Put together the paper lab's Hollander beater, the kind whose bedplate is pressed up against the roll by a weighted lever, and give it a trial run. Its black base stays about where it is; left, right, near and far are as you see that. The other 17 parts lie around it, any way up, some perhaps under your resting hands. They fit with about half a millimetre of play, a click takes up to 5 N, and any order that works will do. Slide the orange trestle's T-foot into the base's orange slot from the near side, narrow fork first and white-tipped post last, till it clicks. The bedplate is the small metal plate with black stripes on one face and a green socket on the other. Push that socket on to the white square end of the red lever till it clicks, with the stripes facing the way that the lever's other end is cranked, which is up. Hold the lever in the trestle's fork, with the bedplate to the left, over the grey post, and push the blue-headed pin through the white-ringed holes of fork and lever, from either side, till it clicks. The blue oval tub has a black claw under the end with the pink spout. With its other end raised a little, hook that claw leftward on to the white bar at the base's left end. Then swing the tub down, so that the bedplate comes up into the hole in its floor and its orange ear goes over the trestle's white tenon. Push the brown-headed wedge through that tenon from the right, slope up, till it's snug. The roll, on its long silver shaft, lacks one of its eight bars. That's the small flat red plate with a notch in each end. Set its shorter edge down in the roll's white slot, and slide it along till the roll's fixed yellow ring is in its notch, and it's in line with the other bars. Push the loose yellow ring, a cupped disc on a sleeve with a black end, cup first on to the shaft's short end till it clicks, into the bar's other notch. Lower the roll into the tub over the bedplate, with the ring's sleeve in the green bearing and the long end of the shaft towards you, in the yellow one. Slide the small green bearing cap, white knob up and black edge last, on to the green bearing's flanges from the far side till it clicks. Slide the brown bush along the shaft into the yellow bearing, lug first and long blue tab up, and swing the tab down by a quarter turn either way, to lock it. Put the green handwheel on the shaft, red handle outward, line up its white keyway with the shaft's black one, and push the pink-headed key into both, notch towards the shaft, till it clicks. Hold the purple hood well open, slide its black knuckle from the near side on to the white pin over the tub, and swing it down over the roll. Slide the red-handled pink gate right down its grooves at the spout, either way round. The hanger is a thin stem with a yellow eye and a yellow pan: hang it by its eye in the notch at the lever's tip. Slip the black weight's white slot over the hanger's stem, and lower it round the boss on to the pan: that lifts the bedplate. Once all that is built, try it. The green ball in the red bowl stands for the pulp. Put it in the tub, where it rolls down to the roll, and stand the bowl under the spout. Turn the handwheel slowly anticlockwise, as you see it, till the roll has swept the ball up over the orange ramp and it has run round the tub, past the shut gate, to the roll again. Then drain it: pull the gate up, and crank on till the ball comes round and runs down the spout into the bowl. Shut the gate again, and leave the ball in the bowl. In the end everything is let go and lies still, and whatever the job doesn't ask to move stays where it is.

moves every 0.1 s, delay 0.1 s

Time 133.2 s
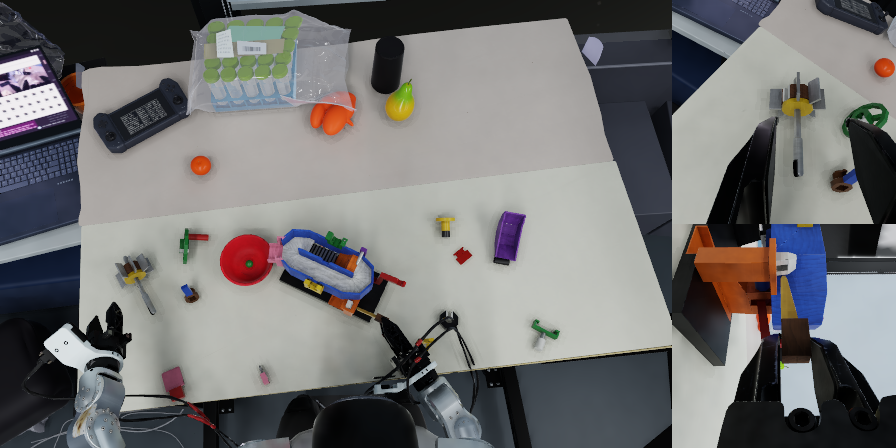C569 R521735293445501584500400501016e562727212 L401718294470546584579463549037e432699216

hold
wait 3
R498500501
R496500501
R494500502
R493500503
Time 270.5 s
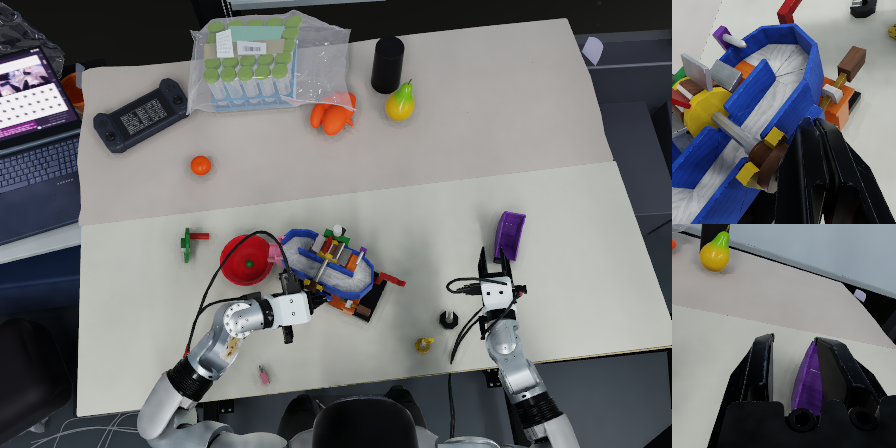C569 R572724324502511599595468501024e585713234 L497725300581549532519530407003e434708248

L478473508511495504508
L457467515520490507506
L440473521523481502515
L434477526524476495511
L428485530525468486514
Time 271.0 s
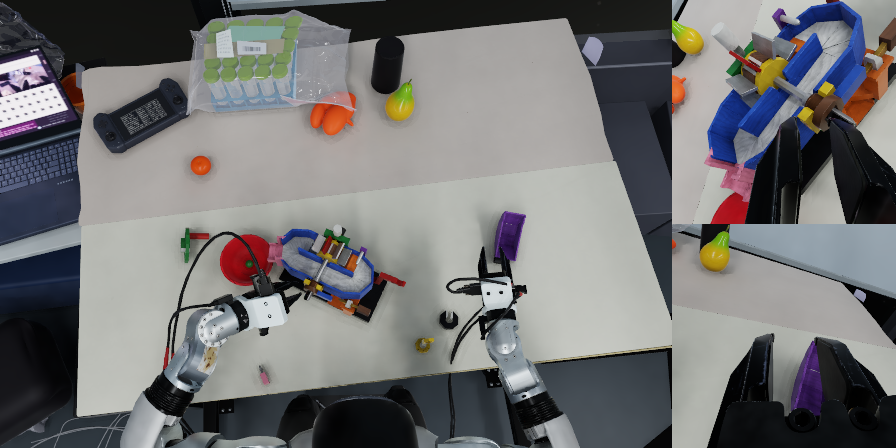C569 R572724324502511599595468501024e585713234 L479718305570543556535548419021e433708239

L427490531526465481510
L429501527523462478512
L431508524520461477508
L433521521514461480505
L433529521510461483500
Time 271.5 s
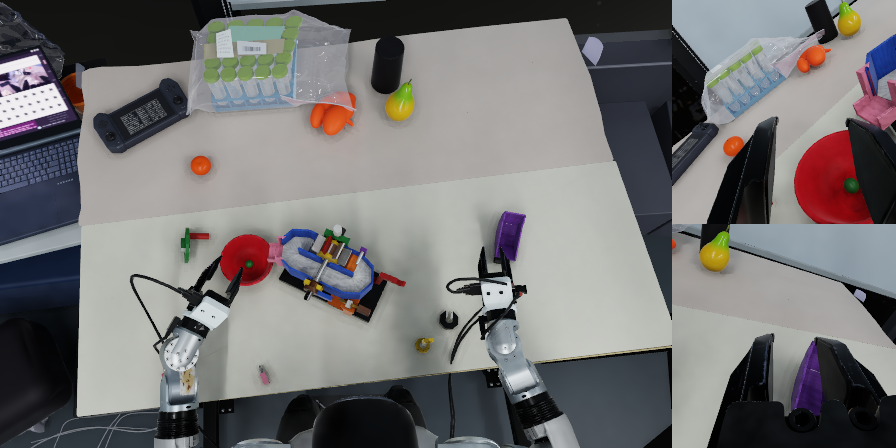C569 R572724324502511599595468501024e585713234 L448720317530499595585545474037e442723230

L444533517504468488500
L456536512499475491500
L471529507496485495500
L482522504496490497500
L492511501497496499500
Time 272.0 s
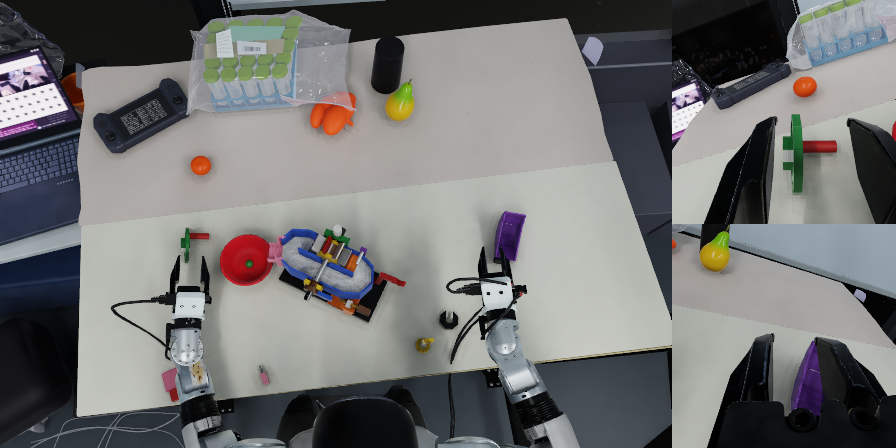C569 R572724324502511599595468501024e585713234 L430734323493497600594533507038e450730235

L498504500
hold
hold
hold
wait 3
L500502508501500500488
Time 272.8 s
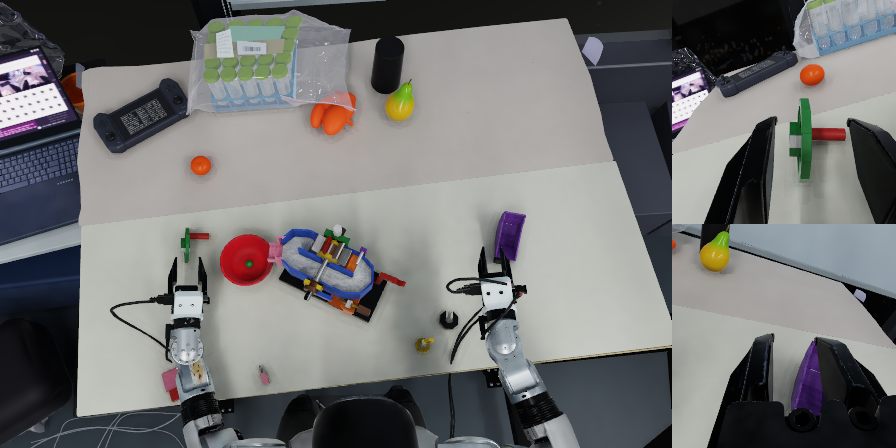C569 R572724324502511599595468501024e585713234 L429735323492498600594532508038e450730237

L498504515501500500488
L498506515500500500493
L498509511
L499507510
L499505510
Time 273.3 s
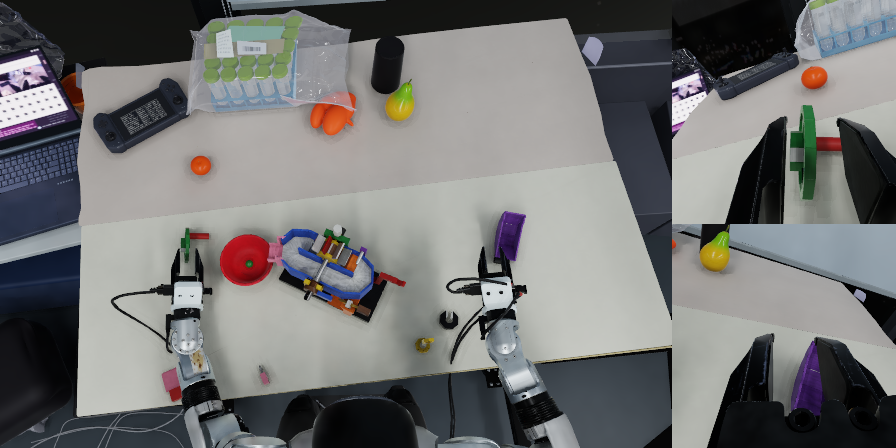C569 R572724324502511599595468501024e585713234 L428737329491497600594532509026e450729243

L500504509
L500504508
L500504508
L500503507
L500502506500501501492
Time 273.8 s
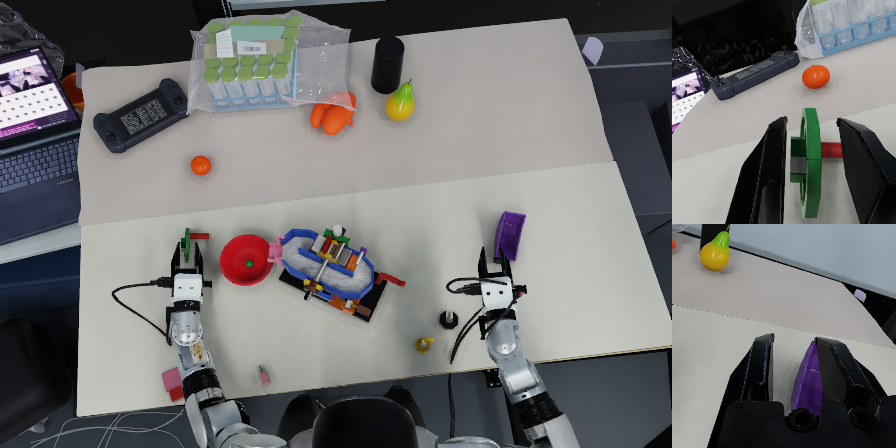C569 R572724324502511599595468501024e585713234 L427738332491498600594532509026e450728247

L501502504500501501492
L501501503500501500478
L502500502501501500481
L502499502501501500494
L502499502500500500494
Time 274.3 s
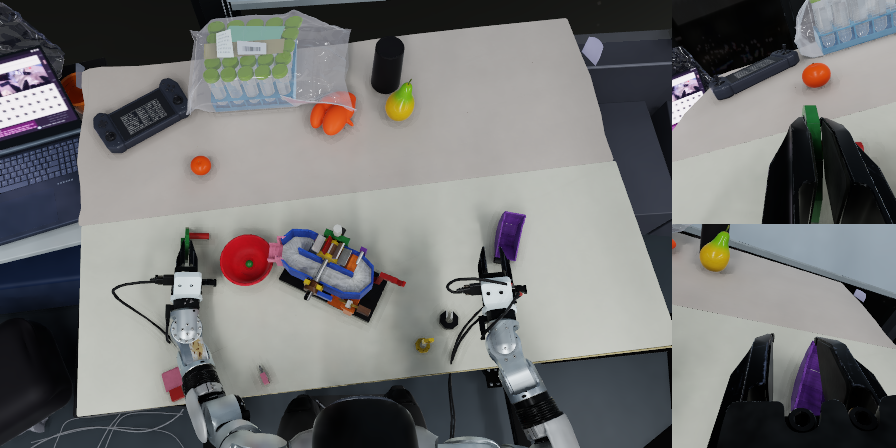C569 R572724324502511599595468501024e585713234 L427739333492497600594532509007e450727249

L502499502500500500494
L502499502
hold
hold
hold
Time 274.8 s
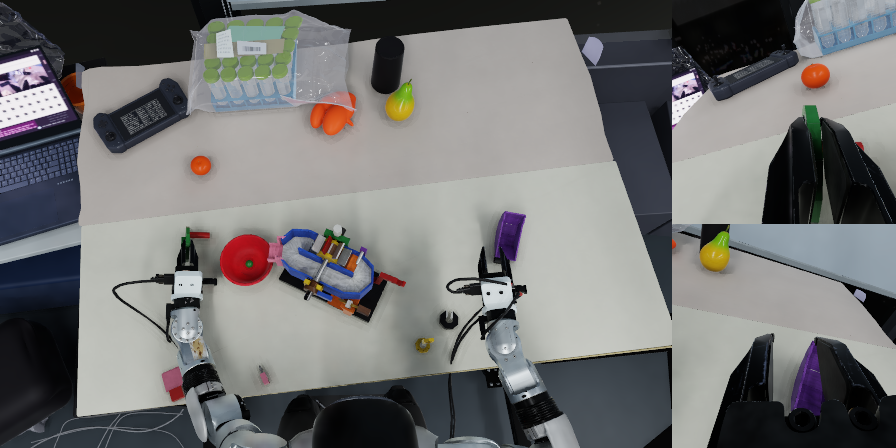C569 R572724324502511599595468501024e585713234 L427738333492498600594532509007e450727248

L501492500
L500484499
L510466491503509508494
L517451484507518515494
L528449478504528523494
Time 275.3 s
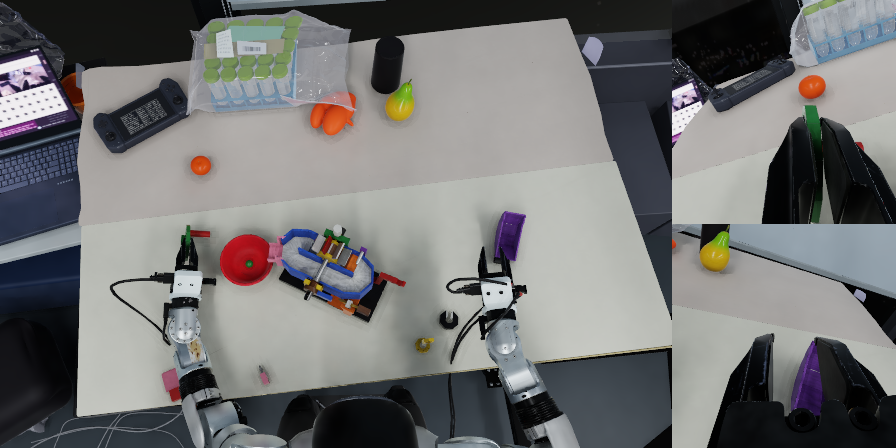C569 R572724324502511599595468501024e585713234 L432728330507496600590544496007e445724244

L534455475500533527494
L535466472493535529494
L534474471489535528494
L531481470484533527494
L530485470482532527494
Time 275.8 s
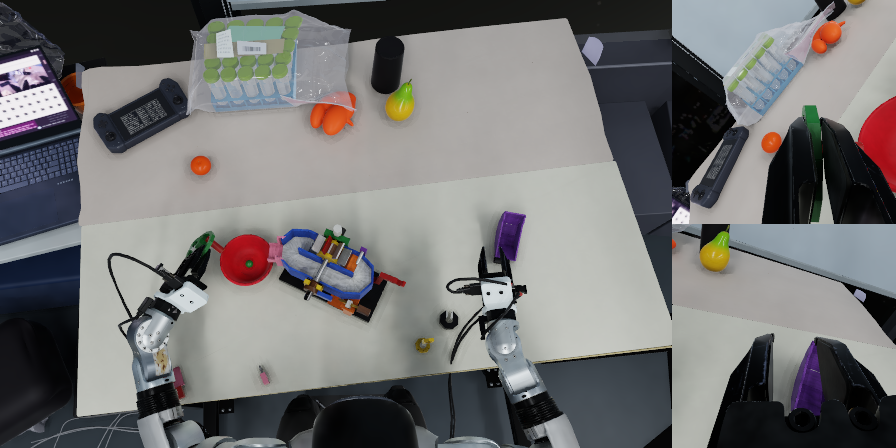C569 R572724324502511599595468501024e585713234 L446716319552521583552570450007e435713239

L532490468478531526494
L535493466476530525494
L539498462472529523494
L542501459470528522494
L547510457467527520494
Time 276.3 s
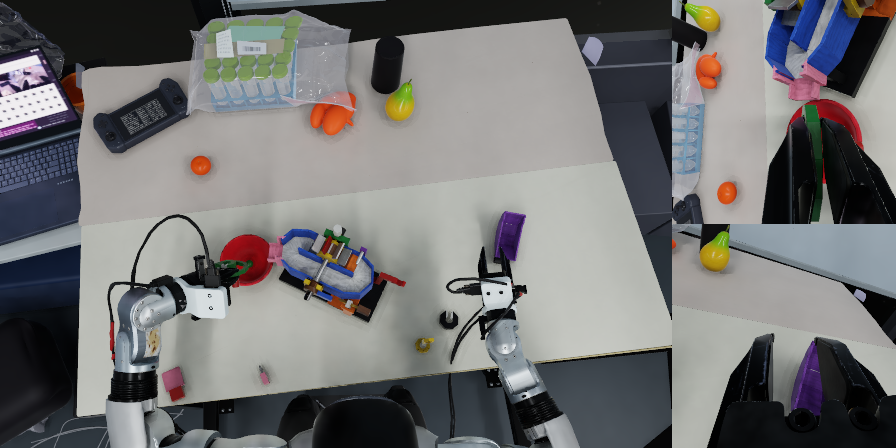C569 R572724324502511599595468501024e585713234 L464711305564568536491554416007e431697246

L550517456465525518494
L552529461464521511494e517495539
L552536467464517506494e522506540
L537532482471509502494
L524522495480503500494
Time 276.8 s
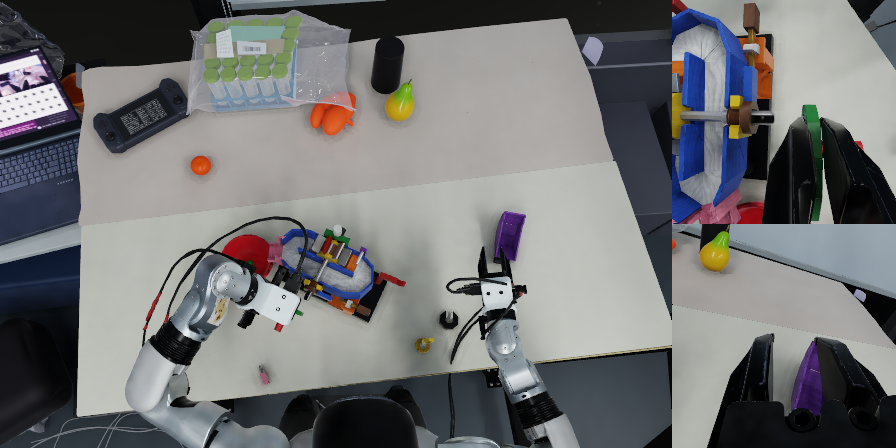C569 R572724324502511599595468501024e585713234 L488720290556580478453509412007e436692261

L509510506491498500494
L504502508497497499494e504493506
L501498506e500490502
L501497504
L501498503
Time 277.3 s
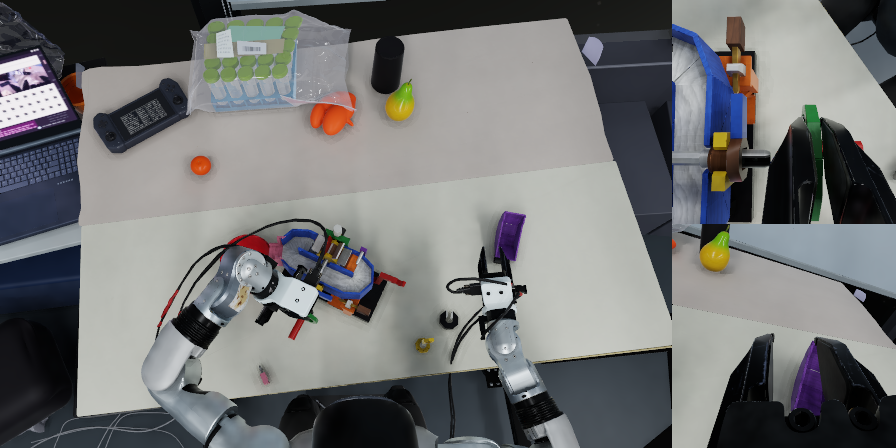C569 R572724324502511599595468501024e585713234 L490724291556578472454500411007e440692266

L500496504
L501495504
L501495504
L500495503
L500497502
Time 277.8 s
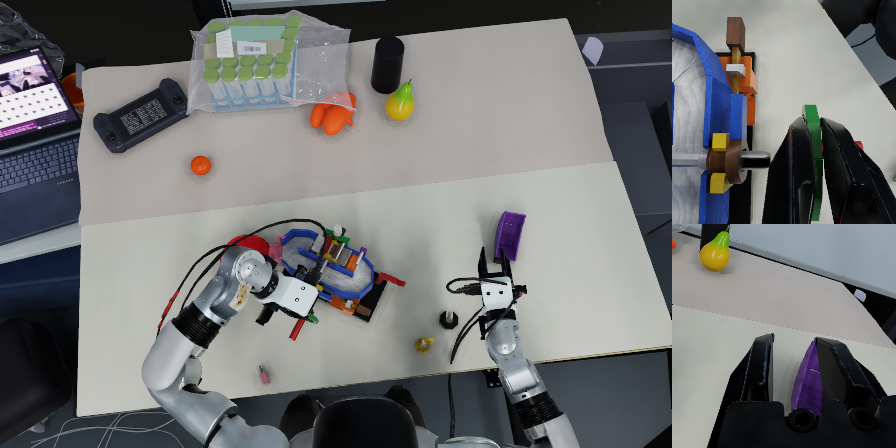C569 R572724324502511599595468501024e585713234 L490723291557578472455501411007e440692266

L500498501
hold
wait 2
L501500503
L503500505
L504500507
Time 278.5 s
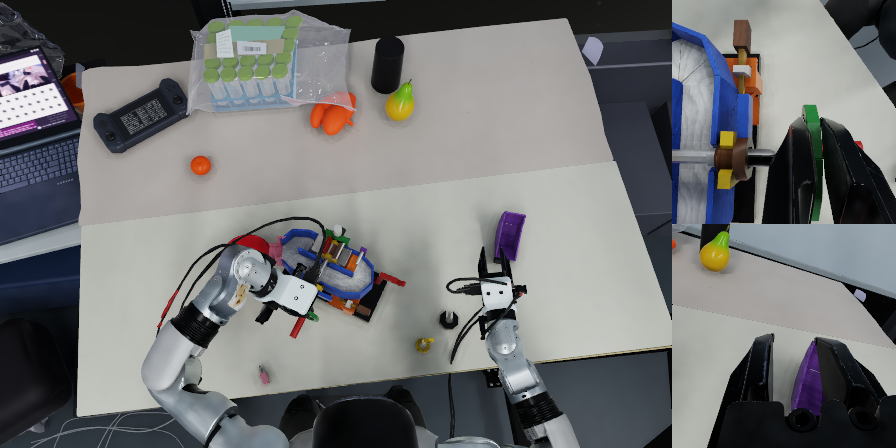C569 R572724324502511599595468501024e585713234 L491722293558577474456503410007e440692266

L502502505
L501503502e501492502
L500502500e500491501
L500502498
L500503498
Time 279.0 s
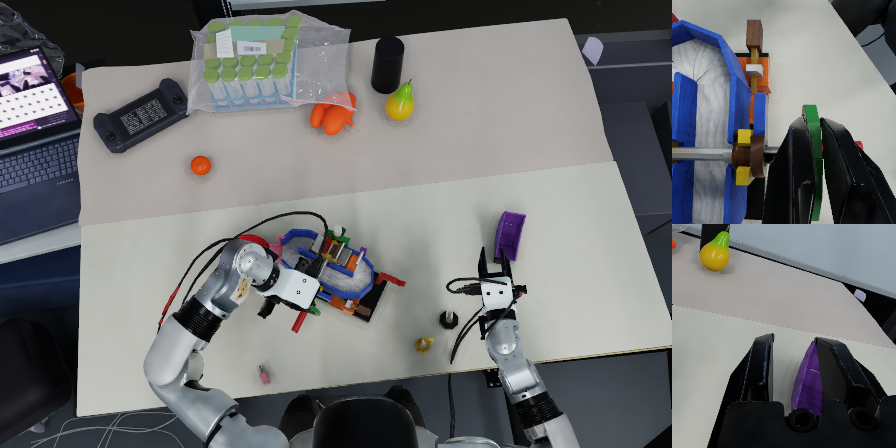C569 R572724324502511599595468501024e585713234 L491722294557577473455502411007e441690268

L500502499
hold
hold
hold
hold
hold
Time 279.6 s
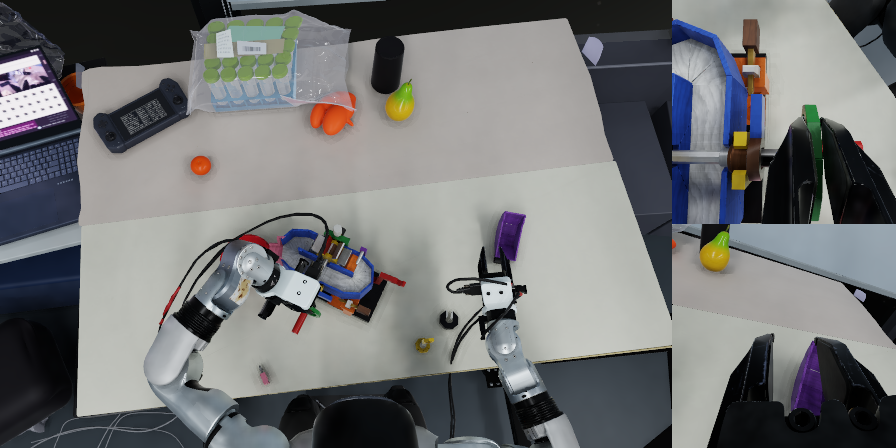C569 R572724324502511599595468501024e585713234 L491723294557577473455502411007e441690268

hold
L500499501498500497494
L500499503497500494494
L501499504497500495494
L503498504499501497494
L503499505e504492504
L504498506e504490505
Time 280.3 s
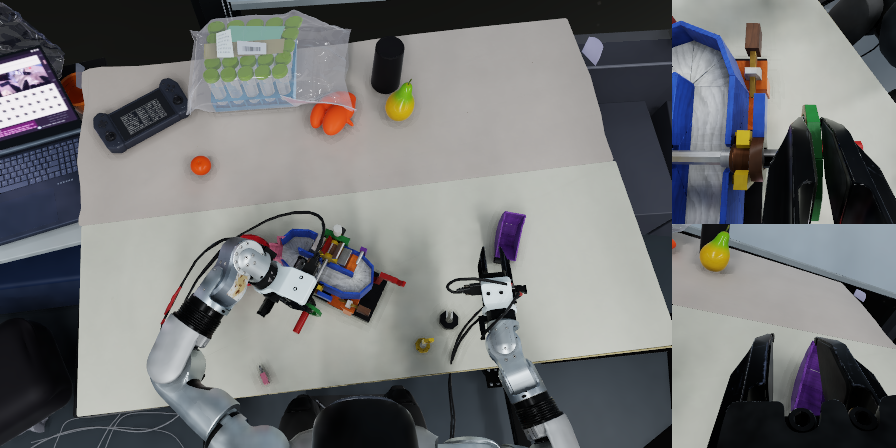C569 R572724324502511599595468501024e585713234 L492722295561574471455502411007e442691269

L504500506
L503502505
L504501506
L504501506
L502501504e504494504
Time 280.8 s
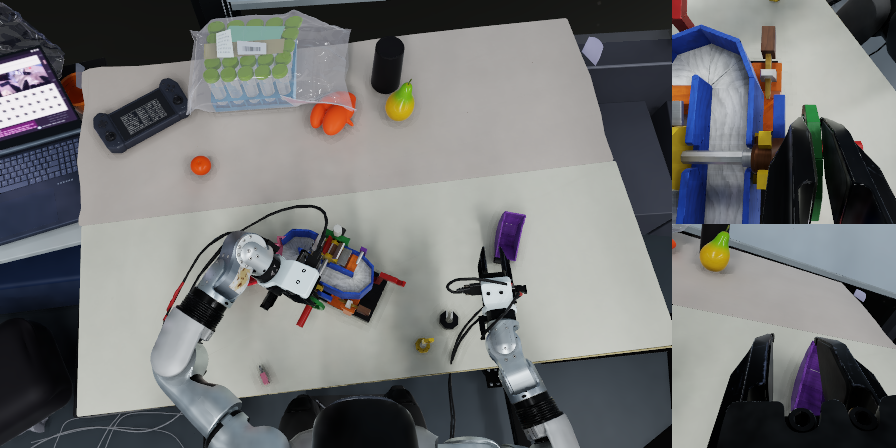C569 R572724324502511599595468501024e585713234 L493722298561573471455502411007e443689270

L501501502e502494502
hold
hold
hold
hold
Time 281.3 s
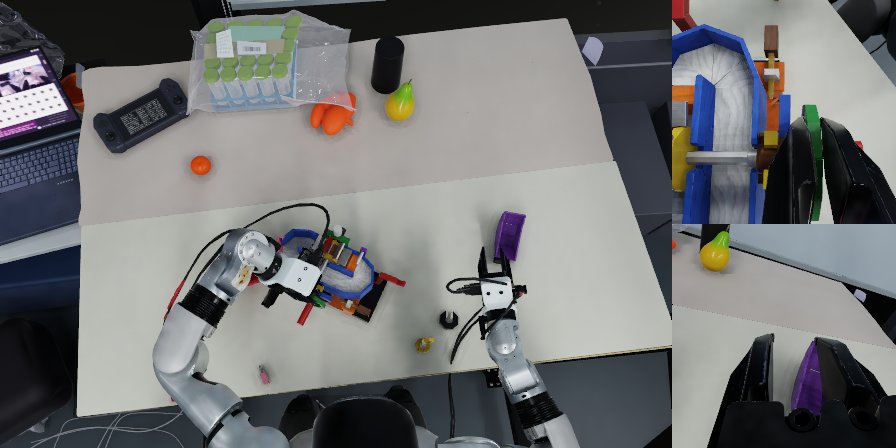C569 R572724324502511599595468501024e585713234 L493722298561574470454501411007e444688271

L501500501500499500516
L501500501500499500516
L500500500499500500511
hold
hold
hold
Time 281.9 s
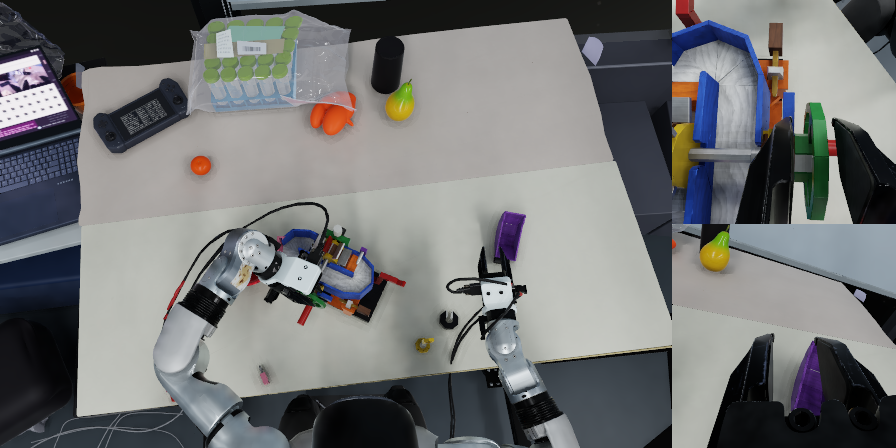C569 R572724324502511599595468501024e585713234 L493723299561574471456501410021e444688271

hold
L499496500
L497493501
L496488502
L494486503
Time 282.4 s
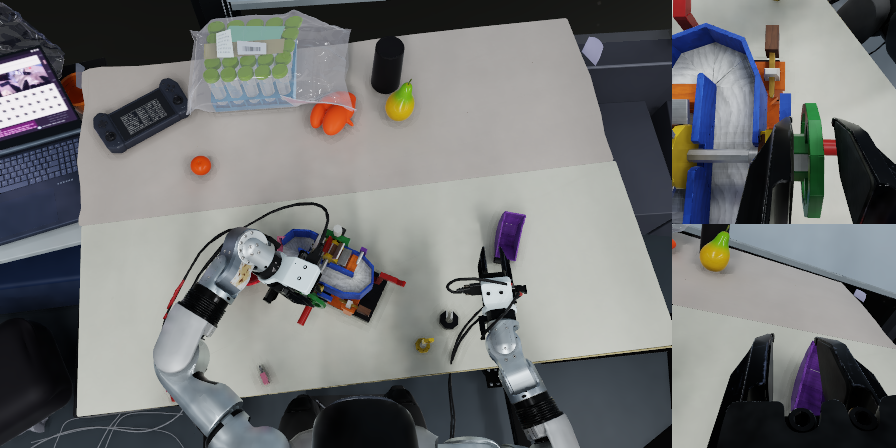C569 R572724324502511599595468501024e585713234 L493721298561573470455501411021e444687271

L493485504
L493485504e500486499
L484482494512506495507e486485485
L474481484521513490507
L469495468528524494511
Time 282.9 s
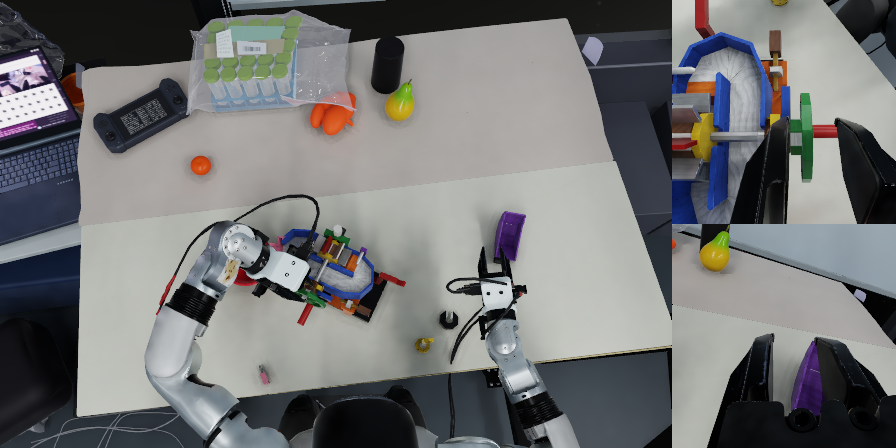C569 R572724324502511599595468501024e585713234 L484714296563574477449517416029e440682265

L471506459531532501508
L471525454527533514510
L473537454521532522507
L476548458511526526505
L476554461505520527500
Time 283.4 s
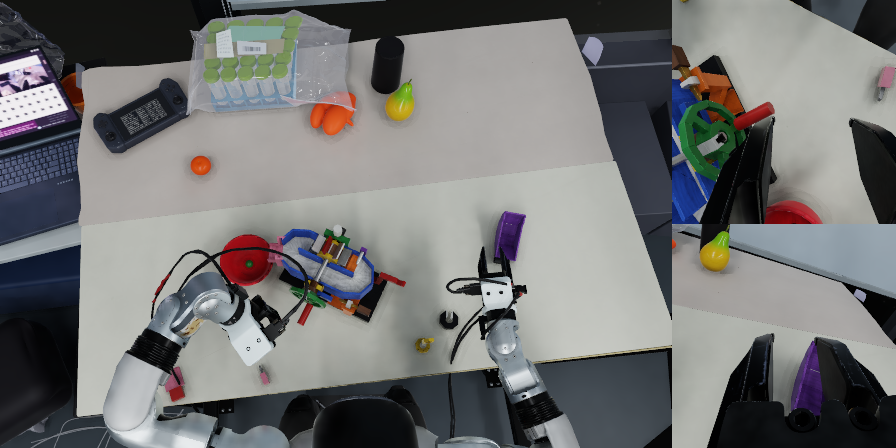C569 R572724324502511599595468501024e585713234 L473724279536591480416523451041e433680252

L480552470499511522500
L483547477496503518500
L489535486495498511500
L492526490495496507500
L495514494497497504500
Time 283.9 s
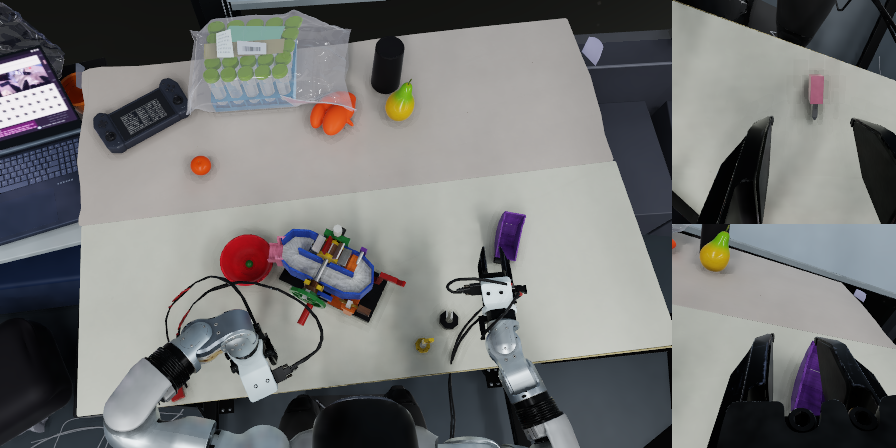C569 R572724324502511599595468501024e585713234 L467741270512596475409500458042e432683251

L497508495498498502500
L498504496
L498503496
L498503495
L498503496
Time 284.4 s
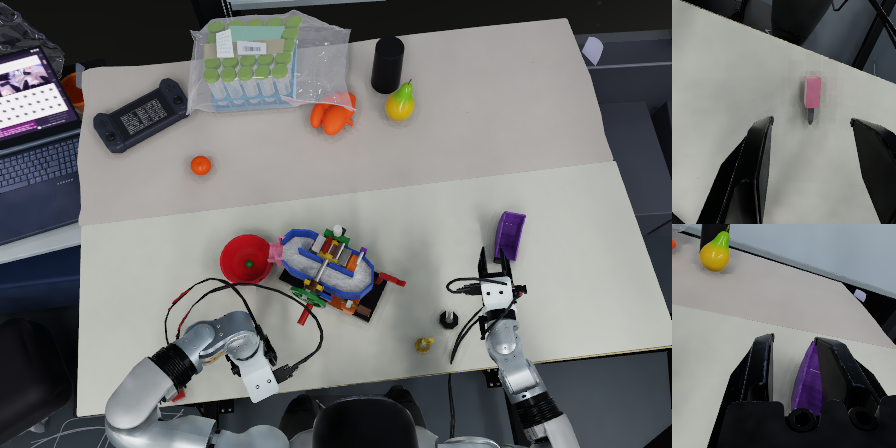C569 R572724324502511599595468501024e585713234 L467743269512596474410499457042e432683251

L498502497
L499501498
hold
hold
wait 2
L500509498500501500487
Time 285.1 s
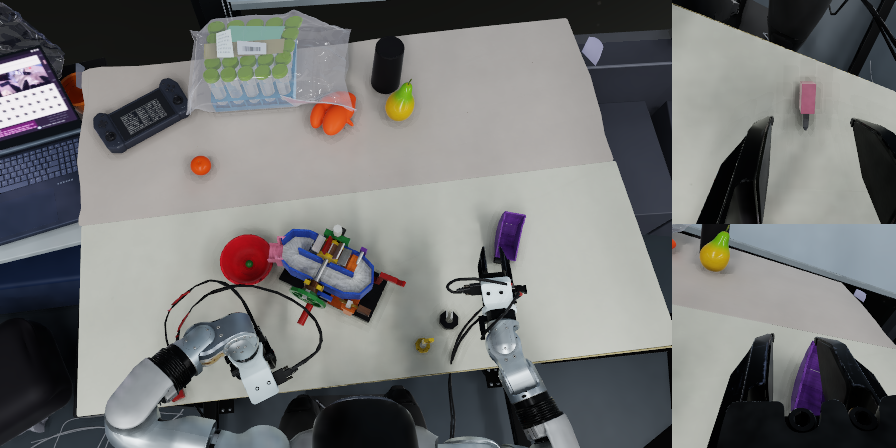C569 R572724324502511599595468501024e585713234 L466743269511596473410498456042e432684251

L500516497500501500487
L501516497500501500493
L501513499
L501512499
L501511499
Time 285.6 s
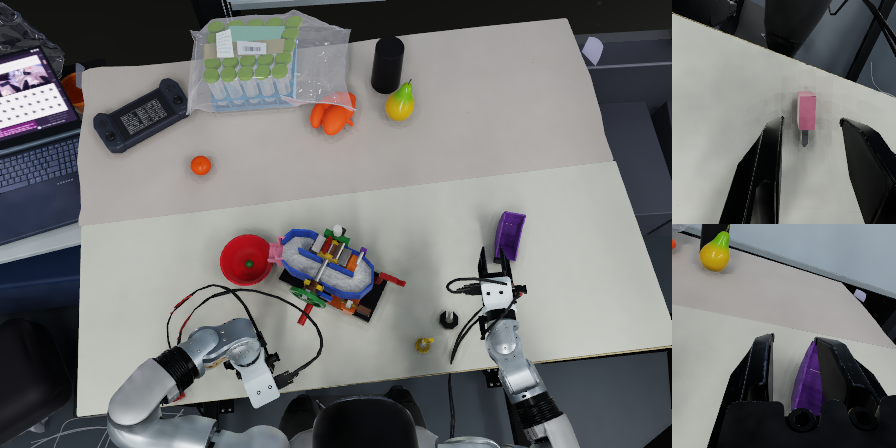C569 R572724324502511599595468501024e585713234 L466749267511596473410498457030e432686252

L501509500
L502508500
L502509499
L501508499
L501506500500500500491
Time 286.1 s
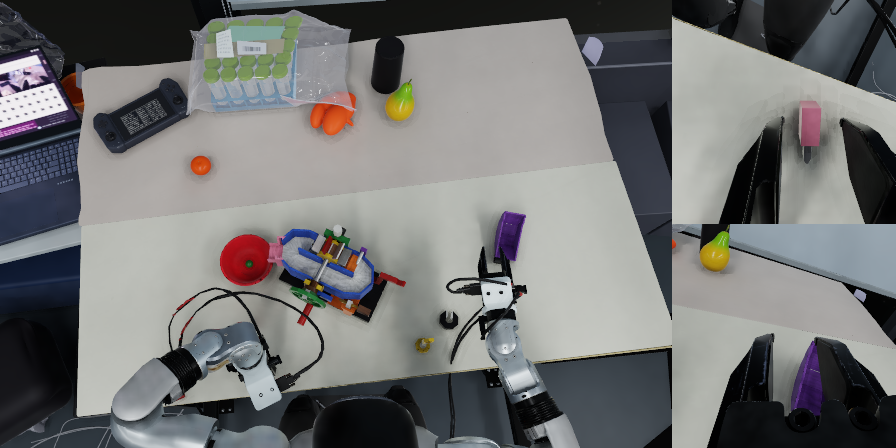C569 R572724324502511599595468501024e585713234 L467753266511596473410498457030e432688252

L501504500500500500491
L501503500500500500475
L501502500500500500478
L502501500500500500491
L502501500500500499492
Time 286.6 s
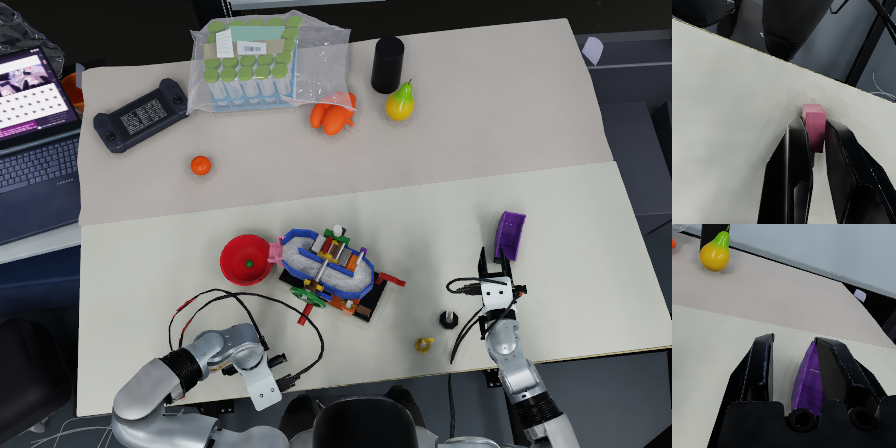C569 R572724324502511599595468501024e585713234 L466754266511596473410498457009e432688252

L502501500500501499492
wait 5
L501493500
L500486500
L491474514503507500492
L482467528506513500492
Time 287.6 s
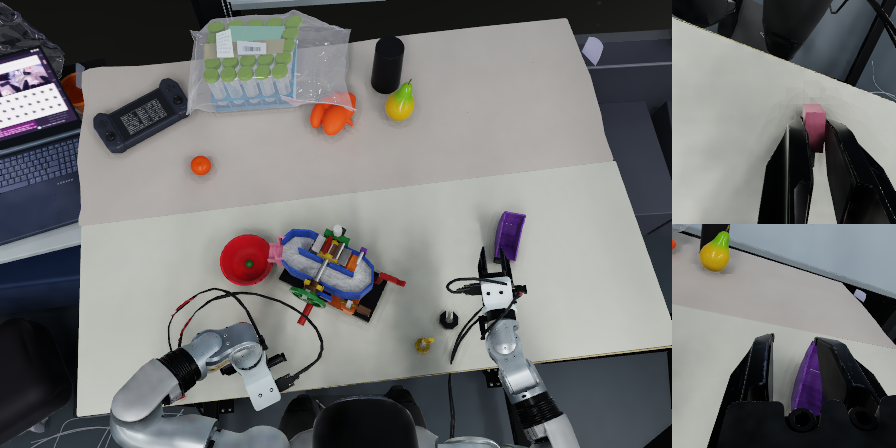C569 R572724324502511599595468501024e585713234 L466750267510596474409498459009e433688254

L472482543503513498492
L466500550497509498492
L474513538496502499492
L481516523498496502492
L488514509499496503492
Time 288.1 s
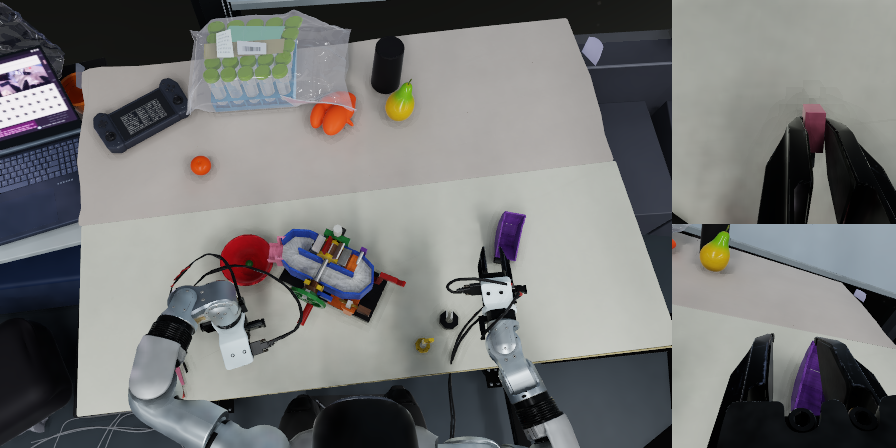C569 R572724324502511599595468501024e585713234 L454750283508596472405498469009e436691261

L496511506
L498506504
L500503504
L501500504
L501499503
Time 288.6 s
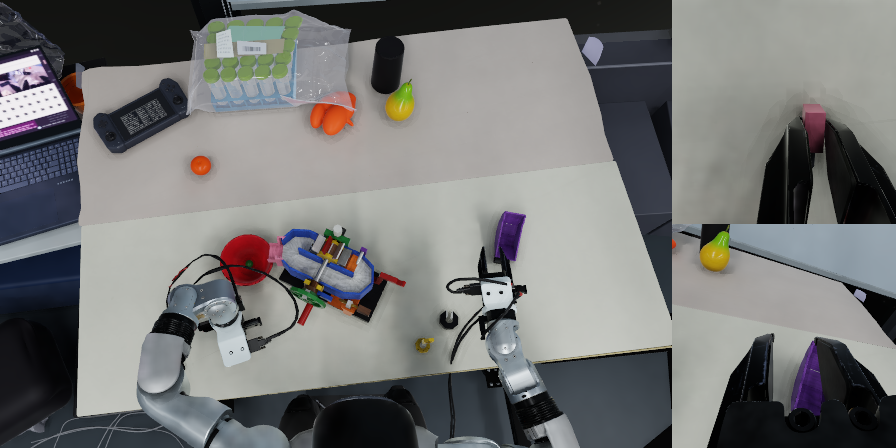C569 R572724324502511599595468501024e585713234 L453754284506595471405497468010e437694262

L501499503
L501498503
L501498503
L502499502
L502499502
L501499502
hold
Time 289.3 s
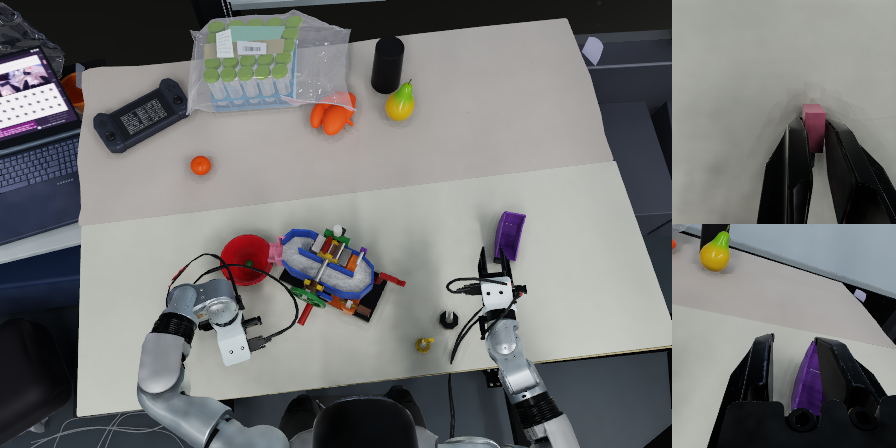C569 R572724324502511599595468501024e585713234 L454754284507596472405497468010e437694263

hold
hold
hold
L500499500500500500514
L500500500500500499507
L500500500
